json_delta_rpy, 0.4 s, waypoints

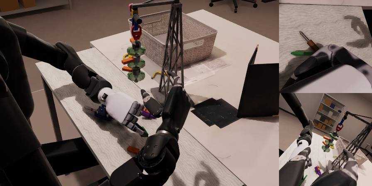R 388 -229 257, 0 100 -1, 89 0 45, 72, tips 6 78 173, 7 166 178, -12 101 122, -23 102 121, -37 101 123. L 372 -189 62, 38 -50 -78, -24 -87 44, 30, tips 29 107 163, 31 161 168, 30 111 106, 50 114 101, 65 118 97. Camera 47 -779 683, 39 72 -58, 88 -48 -1

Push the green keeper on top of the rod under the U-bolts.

{"right": {"position": {"x": 0.1, "y": 0.0, "z": 0.0}, "rotation": {"roll": 0.1, "pitch": 0.0, "yaw": 0.0}, "grip": 0.83, "thumb": {"thumb_x": 0.0, "thumb_y": 0.6, "thumb_z": 0.0}, "index": {"index_x": 0.0, "index_y": -0.7, "index_z": 0.2}, "middle": {"middle_x": 0.0, "middle_y": 0.0, "middle_z": -0.1}}, "left": {"position": {"x": 5.1, "y": 8.2, "z": 5.2}, "rotation": {"roll": -1.4, "pitch": 15.2, "yaw": 11.0}, "grip": 0.19, "thumb": {"thumb_x": 0.0, "thumb_y": -0.1, "thumb_z": 0.0}, "middle": {"middle_x": 0.0, "middle_y": 0.0, "middle_z": -0.1}}}
